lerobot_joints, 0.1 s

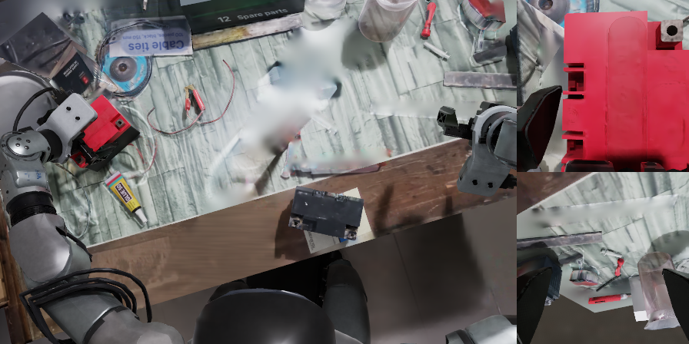R joints -90 -80 68 24 -50 -64 34, 337 -268 173, 37 -2 -93, 17 98 4, 81. L joints -61 66 -59 66 -41 -3 -63, 333 332 60, 43 -35 -83, -71 -70 -8, 79. Camera 159 1 864, 13 6 -99, 4 -100 -5
{"right_j1.pos": -89.7, "right_j2.pos": -80.0, "right_j3.pos": 68.3, "right_j4.pos": 23.7, "right_j5.pos": -49.9, "right_j6.pos": -63.9, "right_j7.pos": 34.1, "right_grip.pos": 99, "left_j1.pos": -61.2, "left_j2.pos": 65.5, "left_j3.pos": -59.5, "left_j4.pos": 66.0, "left_j5.pos": -41.0, "left_j6.pos": -3.2, "left_j7.pos": -62.9, "left_grip.pos": 97}

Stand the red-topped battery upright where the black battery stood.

{"right_j1.pos": -89.7, "right_j2.pos": -80.0, "right_j3.pos": 68.3, "right_j4.pos": 23.7, "right_j5.pos": -49.9, "right_j6.pos": -63.9, "right_j7.pos": 34.1, "right_grip.pos": 100, "left_j1.pos": -60.0, "left_j2.pos": 65.3, "left_j3.pos": -60.0, "left_j4.pos": 64.9, "left_j5.pos": -40.6, "left_j6.pos": -1.3, "left_j7.pos": -62.3, "left_grip.pos": 98}
